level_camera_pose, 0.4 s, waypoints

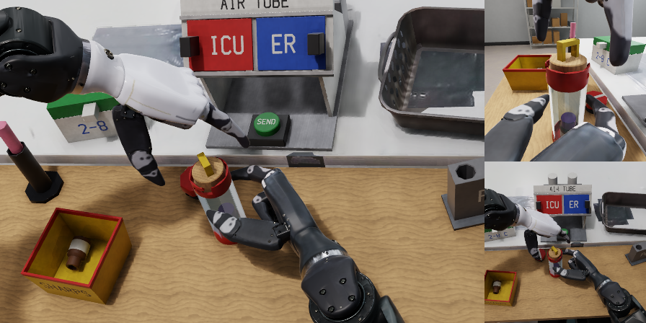R -173 639 480, -94 13 31, 31 0 95, 41, tips 8 88 167, 8 148 177, -5 102 119, -25 104 120, -43 106 119. L -181 574 481, 3 98 -19, 94 3 34, 88, tips -18 70 167, -19 172 172, -2 100 118, 18 103 120, 36 106 119. Camera 693, -17 76 63, 98 22 0
R457660370406513531531500595041t500500500i500500500m500500500r500500500l500500500 L455643370503598481594503534088t500500500i500500500m500500500r500500500l500500500

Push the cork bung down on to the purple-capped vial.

R455660368423509563563502578000 L449638367485597483592520533093i500499500
